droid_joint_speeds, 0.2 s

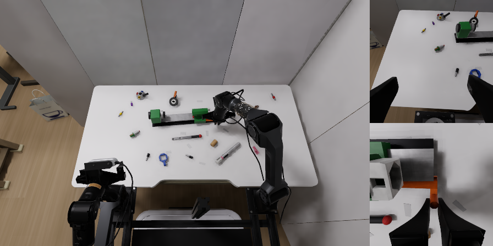R joints 24 125 -85 -2 54 21, 377 -137 42, 0 0 -100, 9 -100 0, 11. L joints -2 0 -28 4 71 -6, 89 320 245, 77 4 -64, 7 -100 2, 100. Camera -126 32 1012, 46 0 -89, 0 -100 0

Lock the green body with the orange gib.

[0.05, 0.03, -0.05, 0.00, 0.02, 0.05, 0.91, 0.00, 0.00, 0.00, 0.00, 0.00, 0.00, 0.00]
